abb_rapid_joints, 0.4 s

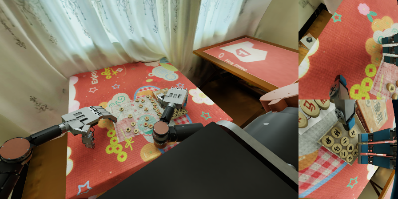R joints 124 -97 22 67 -59 -120 -99, 487 -424 25, -6 -14 -99, -1 99 -14, 23, tips -99 -67 135, -93 -102 130, -68 -118 126, -41 -133 122. L joints -128 -91 -57 63 -74 -45 -115, 526 47 32, -3 24 -97, 78 -60 -17, 145, tips -104 36 147, -159 208 125, -127 221 126, -95 234 127. Torso joints 420. Base. Head -32 46. Camera 120 -32 613, 60 -36 -72, -52 -85 0
T_ROB_R: MoveAbsJ [124.2,-96.8,22.4,67.3,-58.7,-120.4,-98.6], vmax, fine, tool0;
T_ROB_R: g_MoveTo 22.7;
T_ROB_R: Set_thumb [-98.5,-67.3,134.6];
T_ROB_R: Set_index [-92.9,-101.9,129.7];
T_ROB_R: Set_middle [-67.5,-118.1,126.4];
T_ROB_R: Set_ring [-41.3,-132.8,122.1];
T_ROB_L: MoveAbsJ [-128.4,-91.1,-56.7,62.6,-73.8,-45.4,-115.4], vmax, fine, tool0;
T_ROB_L: g_MoveTo 145.0;
T_ROB_L: Set_thumb [-103.8,35.7,147.2];
T_ROB_L: Set_index [-159.3,208.1,124.8];
T_ROB_L: Set_middle [-126.6,221.1,126.4];
T_ROB_L: Set_ring [-94.6,234.4,126.9];
Set_torso [419.9];
Set_base [0.0,0.0,0.0];
Set_head [-32.0,46.0];

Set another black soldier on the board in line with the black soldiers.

T_ROB_R: MoveAbsJ [123.2,-96.5,22.5,66.8,-58.4,-119.8,-97.2], vmax, fine, tool0;
T_ROB_R: g_MoveTo 26.7;
T_ROB_R: Set_thumb [-98.5,-67.3,134.5];
T_ROB_R: Set_index [-92.7,-101.6,129.5];
T_ROB_R: Set_middle [-67.3,-117.8,126.2];
T_ROB_R: Set_ring [-41.1,-132.5,121.9];
T_ROB_L: g_MoveTo 144.5;
T_ROB_L: Set_thumb [-104.3,35.5,147.2];
T_ROB_L: Set_index [-159.2,208.0,124.9];
T_ROB_L: Set_middle [-126.8,221.5,126.1];
T_ROB_L: Set_ring [-94.7,234.6,126.7];
